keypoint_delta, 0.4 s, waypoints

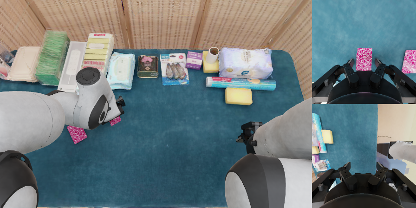R 218 544 65, -2 100 -2, -5 -3 -100, 85. L -197 848 291, 0 100 -1, -86 0 -51, 72. Camera 860, -1 93 37, 100 1 0

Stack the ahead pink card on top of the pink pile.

L503495499503500504495500500
